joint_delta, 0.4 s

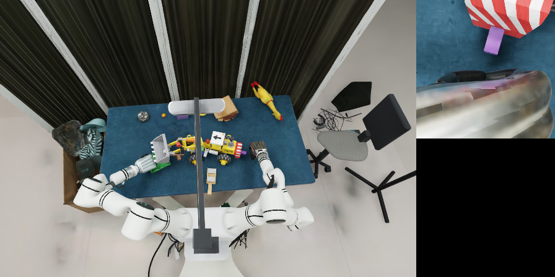R joints -5 -115 71 -100 3 30 212, 395 -276 31, -3 33 -94, 100 -1 -4, 0, tips -3 96 109, -19 100 141, -18 82 83, -33 77 73, -53 77 67. L joints -31 -79 2 -57 128 58 11, 372 324 22, 24 12 -96, 45 -89 0, 6, tips -6 99 128, 14 105 155, 19 77 104, 39 77 99, 54 76 80. Camera -154 7 1356, 45 -3 -89, -6 -100 0

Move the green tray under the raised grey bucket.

R500500500500499500500500t500500500i500500500 L505480503523502506500494i500500500r500500500
